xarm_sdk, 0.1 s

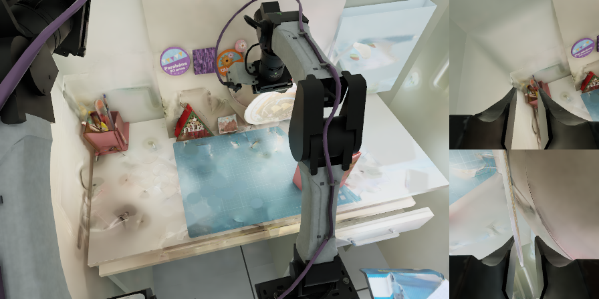R 475 -253 168, 35 -12 -93, 94 -3 35, 21. L 342 161 484, 98 -15 -16, -20 -89 -41, 26. Camera -114 32 702, 60 -13 -79, -22 -98 -1
right.set_servo_cartesian([475.4, -252.9, 167.6, 159.3, 5.9, 86.0])
right.set_gripper_position(209)
left.set_servo_cartesian([342.0, 161.2, 484.1, -111.2, -63.9, -79.5])
left.set_gripper_position(250)

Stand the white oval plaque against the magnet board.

right.set_servo_cartesian([494.8, -257.6, 176.5, 159.8, 0.0, 90.4])
right.set_gripper_position(218)
left.set_servo_cartesian([342.0, 161.2, 484.2, -110.9, -63.9, -79.7])
left.set_gripper_position(253)
